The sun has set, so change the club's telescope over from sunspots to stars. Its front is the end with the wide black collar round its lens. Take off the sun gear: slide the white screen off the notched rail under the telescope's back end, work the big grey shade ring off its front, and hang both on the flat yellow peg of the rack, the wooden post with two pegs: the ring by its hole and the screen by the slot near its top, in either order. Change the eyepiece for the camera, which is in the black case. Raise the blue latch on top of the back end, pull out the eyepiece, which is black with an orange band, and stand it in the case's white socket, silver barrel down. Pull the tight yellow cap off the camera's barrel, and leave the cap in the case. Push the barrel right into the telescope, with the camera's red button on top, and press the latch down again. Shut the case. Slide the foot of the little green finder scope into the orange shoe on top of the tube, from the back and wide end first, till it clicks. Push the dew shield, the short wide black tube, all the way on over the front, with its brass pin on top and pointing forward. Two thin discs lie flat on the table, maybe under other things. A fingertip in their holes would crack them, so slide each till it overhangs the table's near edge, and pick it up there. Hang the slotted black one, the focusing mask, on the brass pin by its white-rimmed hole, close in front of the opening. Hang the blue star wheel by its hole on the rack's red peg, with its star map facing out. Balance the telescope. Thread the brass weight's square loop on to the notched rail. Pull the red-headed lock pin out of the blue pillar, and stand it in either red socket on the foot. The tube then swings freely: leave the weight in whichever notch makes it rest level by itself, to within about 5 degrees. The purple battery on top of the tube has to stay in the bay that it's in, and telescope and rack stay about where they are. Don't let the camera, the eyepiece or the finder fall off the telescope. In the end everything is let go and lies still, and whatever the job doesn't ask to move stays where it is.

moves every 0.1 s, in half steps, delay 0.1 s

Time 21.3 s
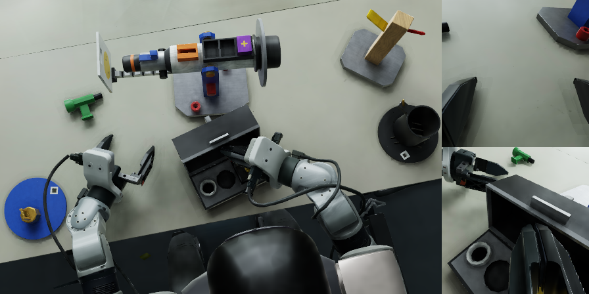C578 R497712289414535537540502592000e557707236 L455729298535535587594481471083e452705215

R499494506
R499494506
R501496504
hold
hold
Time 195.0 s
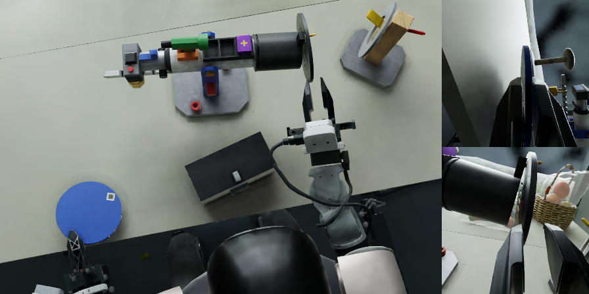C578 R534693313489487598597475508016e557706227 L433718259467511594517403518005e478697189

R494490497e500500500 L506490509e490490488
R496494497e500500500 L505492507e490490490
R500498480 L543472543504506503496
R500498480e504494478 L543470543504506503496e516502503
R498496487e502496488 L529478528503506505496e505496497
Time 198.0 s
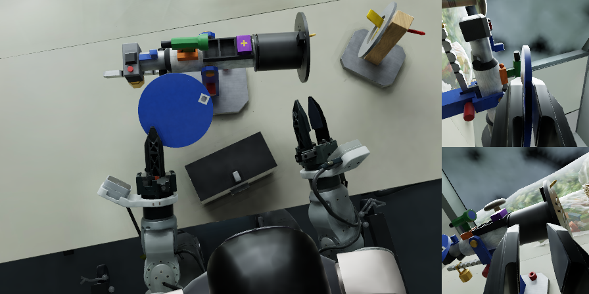C578 R526683303474473593579548536022e555704218 L472682295499465594512407466005e475708207

R487482494498480544500 L580450541515526497496
R489488496496486530500e497502504 L556472527509518498496e490510543
R493494497496490520500e498502502 L540480516507512497496e489506528
R496496499499496506500e498500500 L516500501e483500505
R489488496499486528500 L553472530506512499496
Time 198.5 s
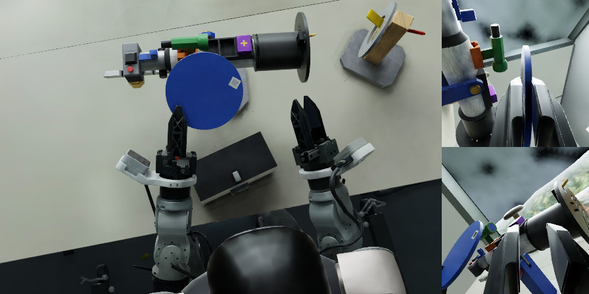C578 R525680302472469591566562542022e555704218 L481676300507460591507409459005e473711215

R489488496499486526500e497502504 L551472530506512499496e501506551
R493492497499492518500e500502502 L539482518504508501496e494502533
R496500499499496506500e502500502 L516502501e480500507
R488490498497486528500 L553472530506512499496
R488490498497486528500 L551470530506512499496
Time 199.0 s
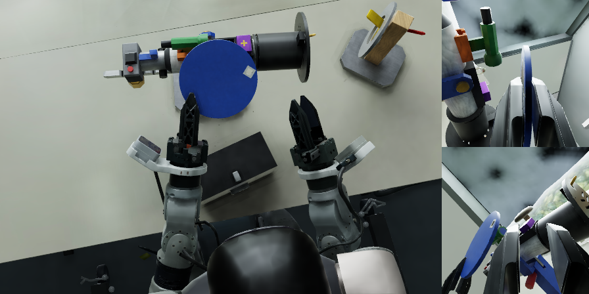C578 R524678302470465589554571546022e555704219 L487671306511457589504410456005e472711222

R491494496497490518500 L539484518502510500496
R494502497499496506500 L516502501
R496500499 L513496498
L513494496
L513494496
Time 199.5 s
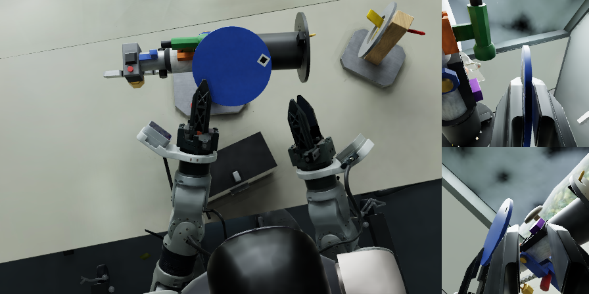C578 R523677301470463588547575547022e554704219 L491670308514457589502410456005e473712227

L511494498
L504494499
L502496498
hold
hold
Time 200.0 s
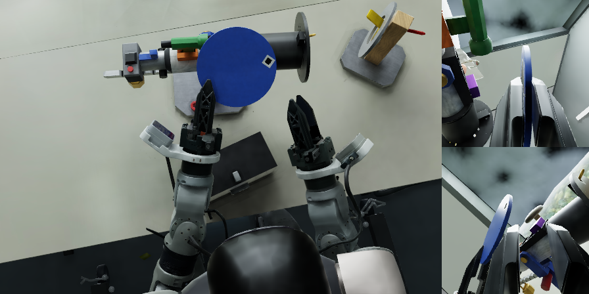C578 R523677301470463588546575547022e554705219 L492669308515456589502411455005e472711228

hold
hold
L505496505e501500508
L519488518502502498496e499496528
L537480533502506498496e498492555
L549478542500508500496e498486567
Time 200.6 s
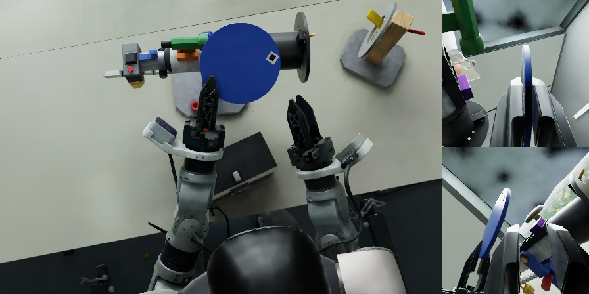C578 R523677301470463588546575547022e554705219 L495666310517453587502412452005e472711232

L548482537498506500496e498482563
L535492529e500486545
L517502517e500492520
L504508509
L499504504
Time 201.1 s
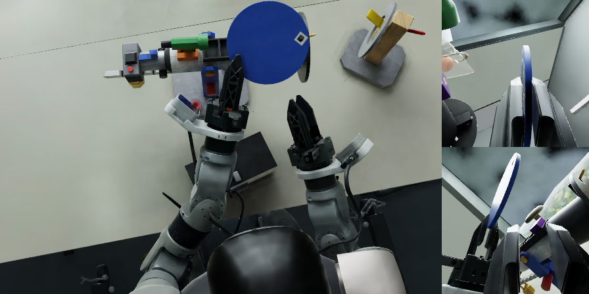C578 R523677301470463588546575547022e554705219 L503663315520453586500412452005e472708241

L499502504
L497502504
L497502504
L497502504
hold
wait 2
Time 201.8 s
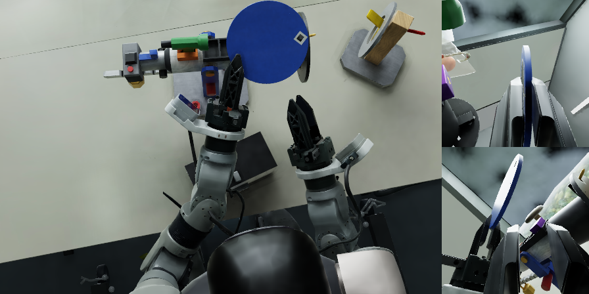C578 R523677301470463588546575547022e554705219 L503663315519454587500412453005e472708241

hold
R496496499501496506500
R494492497500494512500
R491486496500488522500
R487480495503486529500
R483470495503480539500
